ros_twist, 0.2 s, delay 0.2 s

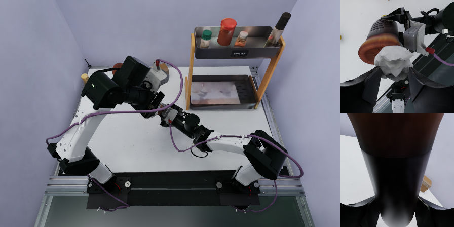R 304 46 195, 65 76 -3, 67 -55 50, 54. L 213 89 366, 43 -47 -77, -74 -67 0, 49. Camera -161 19 949, 51 0 -86, 0 -100 0

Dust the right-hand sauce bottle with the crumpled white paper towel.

right_twist: {linear: {x: 0.035, y: -0.133, z: -0.058}, angular: {x: 0.09, y: 0.03, z: -0.26}}
right_gripper: {position: 0.014}
left_twist: {linear: {x: 0.011, y: 0.040, z: -0.082}, angular: {x: 0.12, y: 0.19, z: 0.16}}
left_gripper: {position: 0.006}
